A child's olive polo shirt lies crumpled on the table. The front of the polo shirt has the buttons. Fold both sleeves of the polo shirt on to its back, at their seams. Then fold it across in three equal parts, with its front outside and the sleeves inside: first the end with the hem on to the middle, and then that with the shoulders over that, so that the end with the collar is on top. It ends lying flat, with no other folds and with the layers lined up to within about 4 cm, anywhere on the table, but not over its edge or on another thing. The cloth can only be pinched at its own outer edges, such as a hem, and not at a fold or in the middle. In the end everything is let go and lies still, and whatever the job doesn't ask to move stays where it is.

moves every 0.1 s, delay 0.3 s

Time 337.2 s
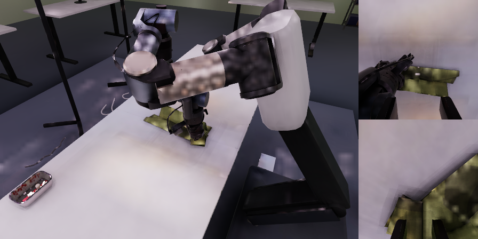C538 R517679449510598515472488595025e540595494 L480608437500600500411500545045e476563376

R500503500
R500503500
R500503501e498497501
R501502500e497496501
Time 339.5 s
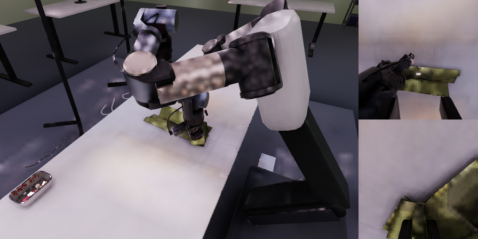C538 R517681449510599514472489595012e539595494 L481608437502600501411501546045e476563375

L516506494512504481500e509497468
L513502496515502481500e511495466
L508498499518499483500e513492465
L500494501520495486500e515489465
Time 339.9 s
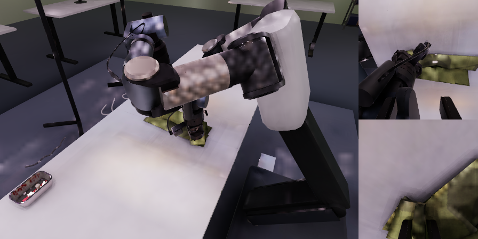C538 R517681449510599514472489595012e539595494 L488611435526596511418516556045e479563365

L491491502521493490500e516487467
L482490501520490494500e516485471
L475490501518488497500e515484475
L472491499514488500500e514485480
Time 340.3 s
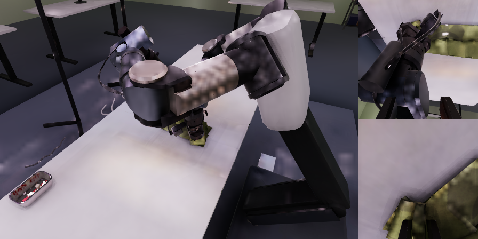C538 R517681449510599514472489595012e539595494 L490609436546581537422517560045e484559352

L473493497510489502500e512487485
L478495496508491503500e509489489
L485497497505494502500e506493493
L493500498501497501500e502497497
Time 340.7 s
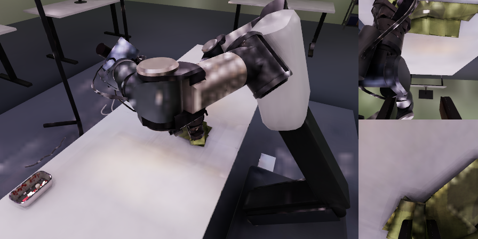C538 R517681449510599514472489595012e539595494 L481605437541567562414505551045e489554343

L498500499
hold
hold
hold
